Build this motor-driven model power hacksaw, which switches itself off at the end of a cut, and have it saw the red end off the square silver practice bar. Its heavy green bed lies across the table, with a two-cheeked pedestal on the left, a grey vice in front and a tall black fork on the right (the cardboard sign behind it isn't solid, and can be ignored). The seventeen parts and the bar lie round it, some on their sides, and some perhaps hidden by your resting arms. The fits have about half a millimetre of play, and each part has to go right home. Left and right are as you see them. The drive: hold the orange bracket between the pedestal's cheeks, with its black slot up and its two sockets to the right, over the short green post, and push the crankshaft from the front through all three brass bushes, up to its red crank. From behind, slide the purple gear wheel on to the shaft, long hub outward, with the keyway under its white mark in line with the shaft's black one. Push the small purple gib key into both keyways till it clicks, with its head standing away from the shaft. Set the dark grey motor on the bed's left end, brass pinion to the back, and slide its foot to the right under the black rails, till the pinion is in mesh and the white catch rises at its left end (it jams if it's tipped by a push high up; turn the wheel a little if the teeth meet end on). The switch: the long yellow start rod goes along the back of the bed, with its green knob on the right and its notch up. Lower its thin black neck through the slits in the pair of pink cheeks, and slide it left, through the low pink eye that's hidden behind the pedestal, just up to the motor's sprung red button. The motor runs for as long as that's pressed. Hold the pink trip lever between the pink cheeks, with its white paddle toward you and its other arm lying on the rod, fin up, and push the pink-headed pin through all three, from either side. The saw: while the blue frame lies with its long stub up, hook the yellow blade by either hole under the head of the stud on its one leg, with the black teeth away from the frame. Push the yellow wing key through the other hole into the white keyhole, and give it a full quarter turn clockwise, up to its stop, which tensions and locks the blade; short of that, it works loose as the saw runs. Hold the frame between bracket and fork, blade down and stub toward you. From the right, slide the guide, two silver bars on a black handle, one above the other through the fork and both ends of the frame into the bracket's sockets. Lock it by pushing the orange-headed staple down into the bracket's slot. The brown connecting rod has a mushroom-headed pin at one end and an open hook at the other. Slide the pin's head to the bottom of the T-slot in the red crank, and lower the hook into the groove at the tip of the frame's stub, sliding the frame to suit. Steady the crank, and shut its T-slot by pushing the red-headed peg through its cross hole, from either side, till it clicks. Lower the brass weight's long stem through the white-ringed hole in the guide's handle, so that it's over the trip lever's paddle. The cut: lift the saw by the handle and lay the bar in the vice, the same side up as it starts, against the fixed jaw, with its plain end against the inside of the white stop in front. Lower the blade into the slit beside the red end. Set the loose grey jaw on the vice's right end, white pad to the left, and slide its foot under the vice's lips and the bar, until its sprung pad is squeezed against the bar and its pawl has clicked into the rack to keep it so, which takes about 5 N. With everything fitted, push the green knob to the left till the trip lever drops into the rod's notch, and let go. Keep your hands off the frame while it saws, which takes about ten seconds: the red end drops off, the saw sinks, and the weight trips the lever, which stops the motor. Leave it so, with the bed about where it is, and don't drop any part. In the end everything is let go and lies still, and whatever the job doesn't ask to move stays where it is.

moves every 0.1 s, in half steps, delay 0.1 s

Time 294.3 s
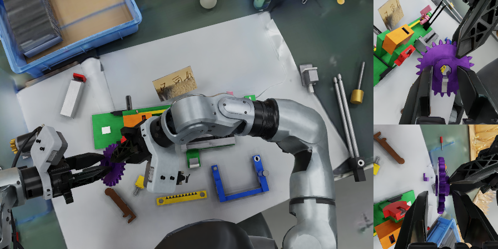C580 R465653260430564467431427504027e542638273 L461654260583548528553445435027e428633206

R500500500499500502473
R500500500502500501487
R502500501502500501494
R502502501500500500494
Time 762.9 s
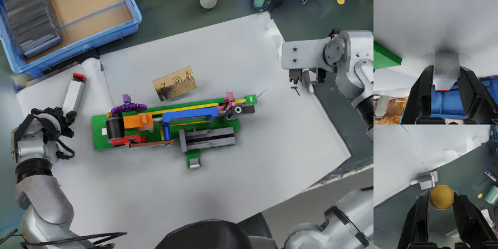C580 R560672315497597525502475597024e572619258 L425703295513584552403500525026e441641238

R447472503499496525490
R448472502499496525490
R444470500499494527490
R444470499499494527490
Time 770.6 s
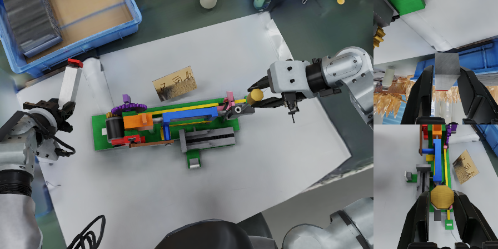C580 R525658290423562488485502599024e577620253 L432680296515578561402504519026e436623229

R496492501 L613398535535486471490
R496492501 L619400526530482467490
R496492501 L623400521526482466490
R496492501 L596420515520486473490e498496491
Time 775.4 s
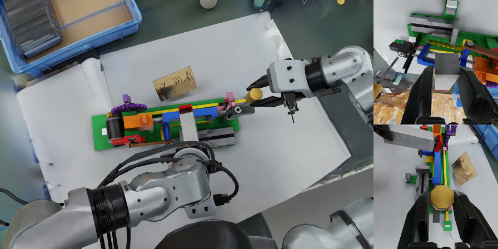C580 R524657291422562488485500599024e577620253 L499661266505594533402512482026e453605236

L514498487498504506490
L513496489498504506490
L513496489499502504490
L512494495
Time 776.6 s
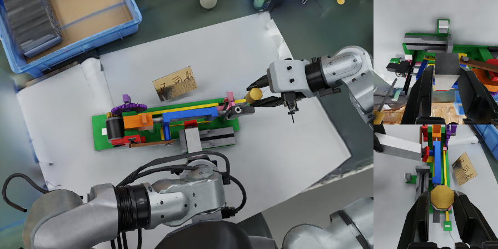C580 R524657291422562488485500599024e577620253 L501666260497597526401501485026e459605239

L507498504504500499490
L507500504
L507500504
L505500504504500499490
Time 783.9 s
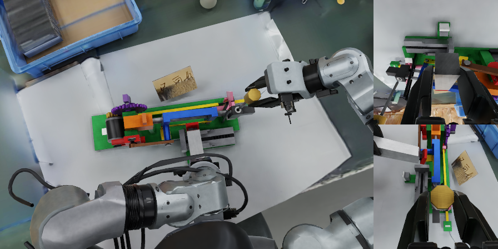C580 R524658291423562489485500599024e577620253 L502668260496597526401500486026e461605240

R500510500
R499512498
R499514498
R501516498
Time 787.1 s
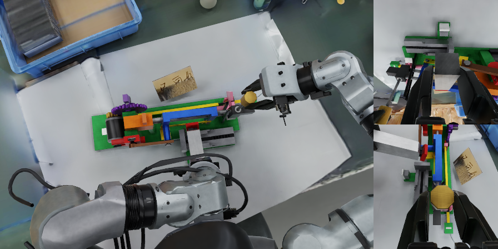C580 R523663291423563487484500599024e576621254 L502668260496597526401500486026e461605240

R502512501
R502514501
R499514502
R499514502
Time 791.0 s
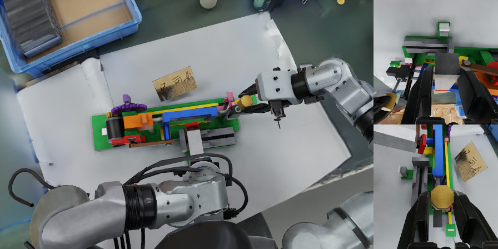C580 R522669290422562488485500599024e576624256 L502668260496597526401500486026e461605240

R498516499
R498516499
R498516499
R498516501
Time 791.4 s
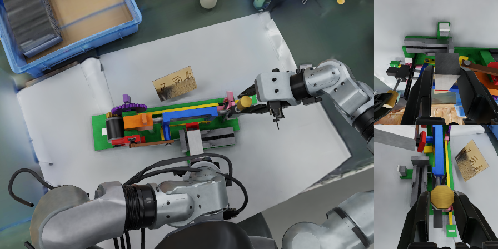C580 R522670290422562488485500599024e576624256 L502668260496597526401500486026e461605240

R498516501
R498516501
R498516499
R498516499
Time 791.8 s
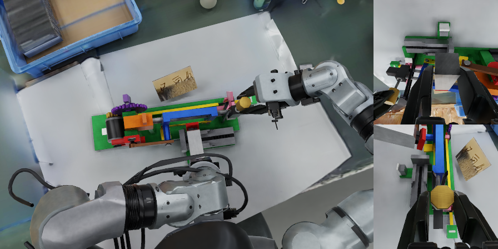C580 R522672290422562488485500599024e575625257 L502668260496597526401500486026e461605240

R498516501
R498516501
R498516501
R498514499
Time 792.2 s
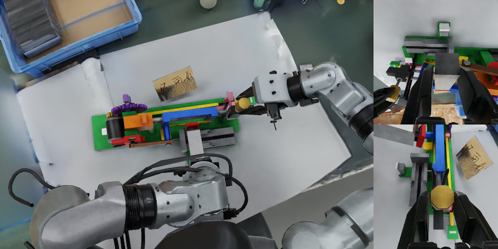C580 R522674290422562488484500599024e575626257 L502668260496597526401500486026e461605240

R498516501
R498516501
R498516501
R498516501
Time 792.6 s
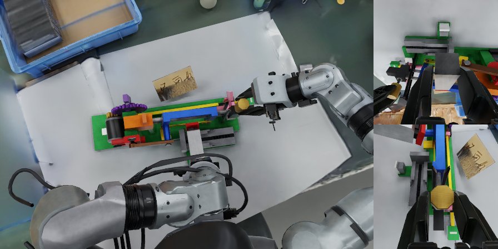C580 R521675290422562488484500599024e575626257 L502668260496597526401500486026e461605240

R498516501
R498516501
R498516501
R498516501
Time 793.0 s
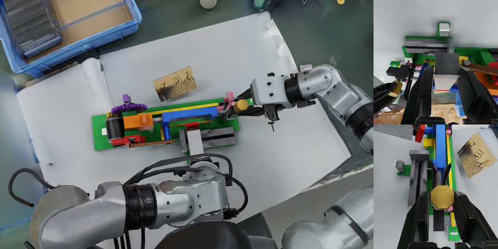C580 R521676290422562488484500599024e575627258 L502668260496597526401500486026e461605240

R498514501
R498510501
R498508499
R498508499
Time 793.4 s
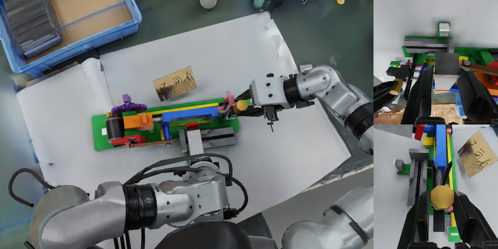C580 R521677290423562487484500599024e575627258 L502668260496597526401500486026e461605240

R498508499
R498508499
R498508499
R500500500
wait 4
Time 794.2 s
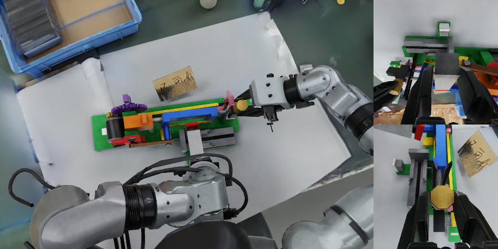C580 R521677290423562488484500599024e575627258 L502668260496597526401500486026e461605240

R500502500500500500514
R500502500500500500513
R499500498500498500510
R496500491498494501500
R496500491498494501500
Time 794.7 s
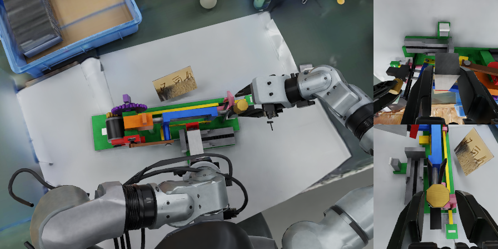C580 R522677292423563491487499599035e575627258 L502668260496597526401500486026e461605240

R495500490498494501500
R493500490498494501500
R493500490498494501500
R493502490498494501500
R493502490498494501500
R493500490498494501500
R493500488498494501500
R493502488498494501500
R493502490498494501500
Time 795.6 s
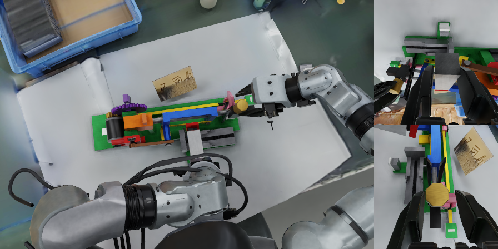C580 R522677292423563491487499599035e575627258 L502668260496597526401500486026e461605240

R495502490498494501500
R495502490498494501500
R493502490498494501500
R493502490498494501500
R493500490498494501500
R493502490498494501500
R493502490498494501500
R493500490497494503500
R493500490497494503500
R493500490498494501500
R493502488498494501500
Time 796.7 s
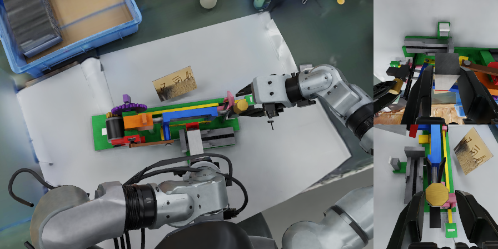C580 R522677292423563491487499599035e575627258 L502668260496597526401500486026e461605240

R493502488498494501500
R493502490498494501500
R493502490498494501500
R495502490497494503500
R495502490498494501500
R493500490498494501500
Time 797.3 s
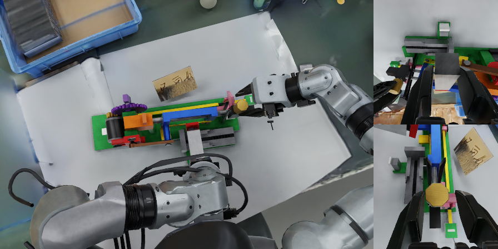C580 R522677292423563491487499599035e575627258 L502668260496597526401500486026e461605240

R493502488498494501500
R493502488498494501500
R509490492498494501500
R523478492498494501500
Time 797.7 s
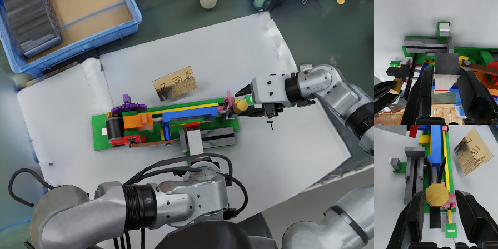C580 R522677292423563490487499599035e575627257 L502668260496597526401500486026e461605240

R533468495497496503500
R532464497496496505500
R526484497497494503500
R520504495497494503500
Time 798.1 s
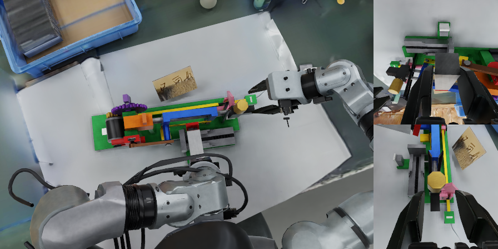C580 R529673293423563491487499599035e576625256 L502668260496597526401500486026e461605240

R514516494497494503500
R513518491497494503500
R511518491497494503500
R511518491495496503500
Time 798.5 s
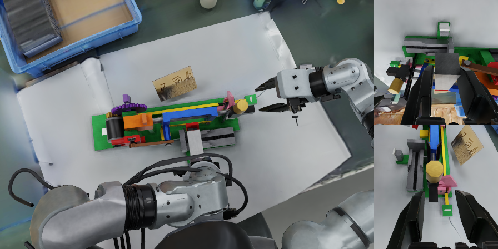C580 R533674294423563491487498599035e576627256 L502668260496597526401500486026e461605240

R507518490495496503500
R503518488495496503500
R499520487495494503500
R499520489494494500500
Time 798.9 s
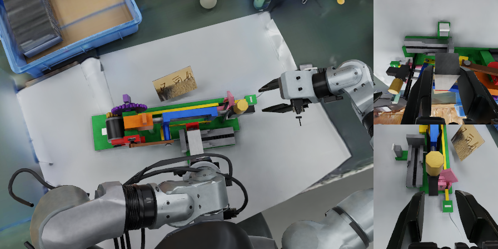C580 R534676294422562491487497599035e576628256 L502668260496597526401500486026e461605240

R499518489494496500500
R499518487494496500500
R498518487496496501500
R498518487495496503500
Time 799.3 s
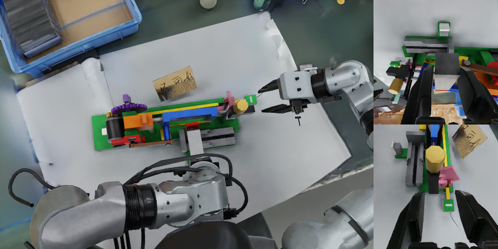C580 R534678294422562490486498599035e576629257 L502668260496597526401500486026e461605240

R498516487496496501500
R498516487496496501500
R497516489496496501500
R498518487496494501500
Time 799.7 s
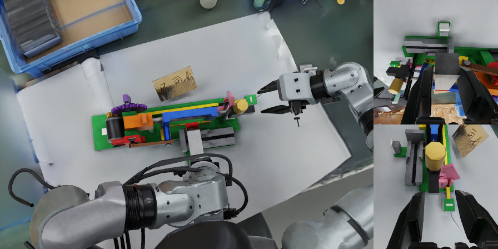C580 R534680294422562491486498599035e576630257 L502668260496597526401500486026e461605240

R499518487494496500500
R499518487494496500500
R499518487494496500500
R499518487496494501500
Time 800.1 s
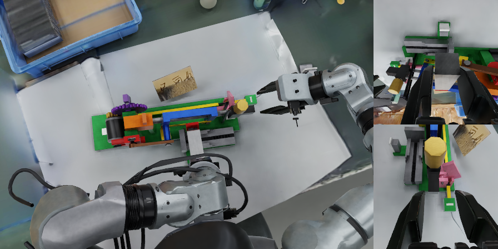C580 R534681294422562490487498599035e575631258 L502668260496597526401500486026e461605240

R499512487496496501500
R498510487496496501500
R498508485496496501500
R498508485496496501500
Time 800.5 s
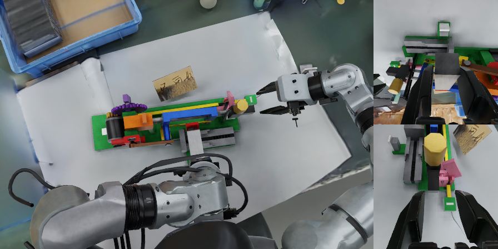C580 R534682294422562491486498599035e575632258 L502668260496597526401500486026e461605240

R498508485494496500500
R500508485494496500500
R500508485494496500500
R499508487496496501500
R499508487496496501500
R499508487496496501500
R499508487494496500500
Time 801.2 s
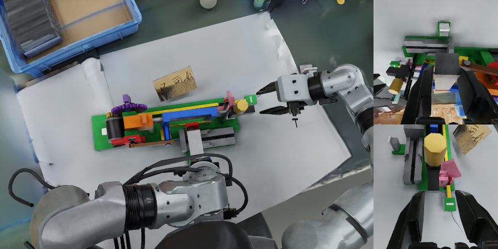C580 R534682294422562491487498599035e575632258 L502668260496597526401500486026e461605240

R499508487494496500500
R499506489
R499506489
R498506491
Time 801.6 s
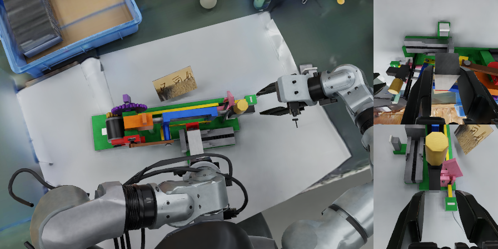C580 R534682294422562490486499599035e575632258 L502668260496597526401500486026e461605240

R498506491
R498504491
R498504491
R496504491
R498504491
R498504491
R498504491
R498504491
R498504491
R498504491
R497506489496496501495
R495508488496496501495
R493510488
R491512487
R492512485
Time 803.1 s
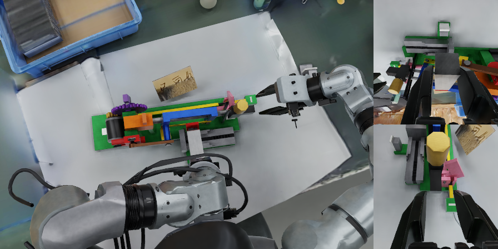C580 R534683293422562489486499599031e575633258 L502668260496597526401500486026e461605240

R492514485496496501500
R492514483494496500500
R494512486496496499500
R492512485
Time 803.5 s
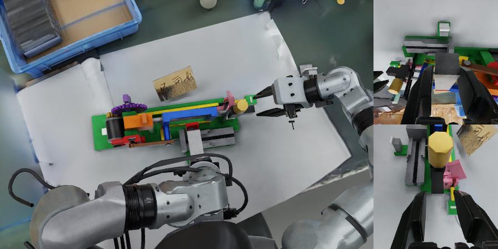C580 R532684293422561489485500599031e575633258 L502668260496597526401500486026e461605240

R494514486496496499500
R493512488
R493512488
R493512488496496501500
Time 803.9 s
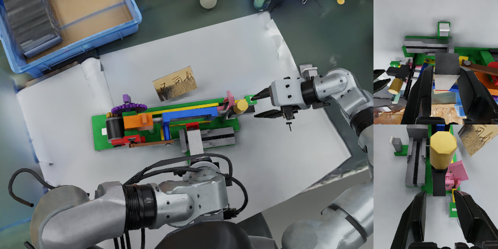C580 R531685292422561489485499599031e575633258 L502668260496597526401500486026e461605240

R491512487496496501500
R491512489
R491512489
R491512487
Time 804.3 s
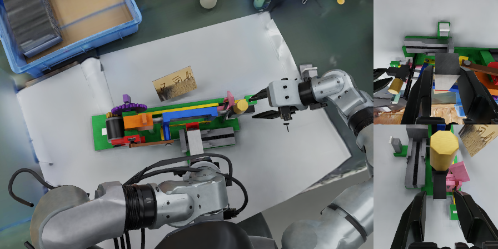C580 R530686292421561488485500599031e574634259 L502668260496597526401500486026e461605240

R491512487
R491512487496496499500
R491512487496496499500
R491512489
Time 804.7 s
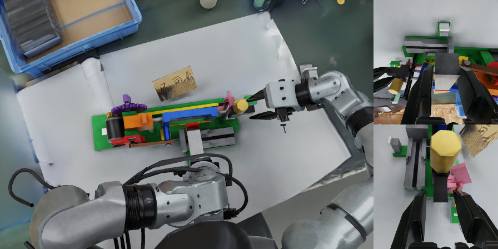C580 R529687291422561488485500599031e574634259 L502668260496597526401500486026e461605240

R491512489
R491512489
R491510489
R491510487
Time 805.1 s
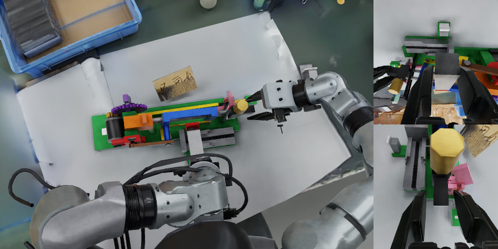C580 R528688291422561488485500599031e574635259 L502668260496597526401500486026e461605240

R493508488
R495506490
R496506491
R496506491
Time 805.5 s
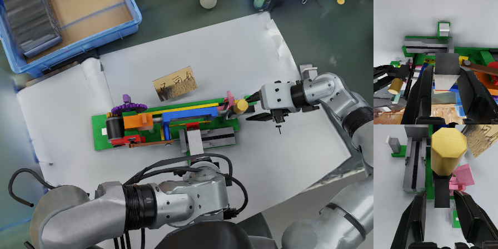C580 R527688291422561488485500599031e574635259 L502668260496597526401500486026e461605240

R498504491
R497504489
R497504489
R497504489
R498504491
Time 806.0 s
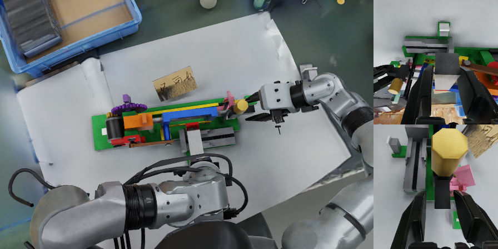C580 R527688291422561488485500599031e574635259 L502668260496597526401500486026e461605240

R498504491
R500504494
R500504494
R500504494
R498502493
R498504493
R498502493
R500502494
R500504494
R500502494
R500502494
R498502493
R498502493
R498502493
R500502494
R500502494
R500502494498498499469
R499502496498498499469
R499502496498498499484
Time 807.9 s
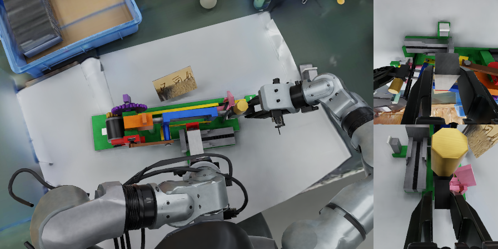C580 R527689291422561488485500599016e574635259 L502668260496597526401500486026e461605240

R500502494498498499485
R500502494498498499485
R500502494498498499485
R500504494
R500504494
R499502496
R499502496
R499502496
R499502496
R499502496
R499502496
R500502494
R500502494
R499502496
R499502496
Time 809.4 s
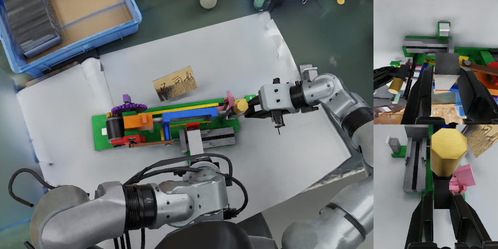C580 R527689291422561488485500599016e574634259 L502668260496597526401500486026e461605240

R499502496
R500502494
R499502496
R499502496
R499502496
R500502494
R500502494
R499502496
R499502496
R499502496
R500502494
R500502494
R499502496
R501492496497498495490 L502512501504500501490
R502482494498498491490 L502524501506500502490
R500482494498498491490 L499524502508500502490
R501480496501498490490 L497526503508500502490
R501476496501498490490 L497530503508500502490
